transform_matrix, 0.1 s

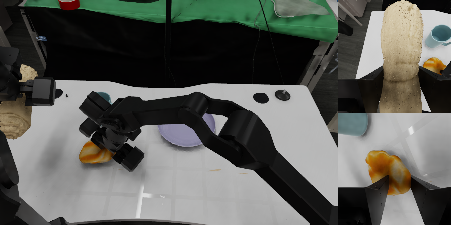R 325 233 44, 24 36 -90, -51 -75 -43, 32. L 342 411 248, 46 21 -86, 8 -98 -20, 45. Camera -106 77 668, 68 -4 -73, -6 -100 0
right matrix: 0.827 -0.509 0.240 0.325 -0.562 -0.747 0.355 0.233 -0.002 -0.429 -0.904 0.044; gripper: 0.032
left matrix: 0.883 0.077 0.464 0.342 -0.025 -0.978 0.209 0.411 0.469 -0.196 -0.861 0.248; gripper: 0.045

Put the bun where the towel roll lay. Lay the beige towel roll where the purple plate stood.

right matrix: 0.826 -0.508 0.243 0.326 -0.563 -0.748 0.351 0.234 0.003 -0.427 -0.904 0.027; gripper: 0.027
left matrix: 0.883 0.077 0.464 0.342 -0.025 -0.977 0.210 0.411 0.469 -0.196 -0.861 0.248; gripper: 0.039
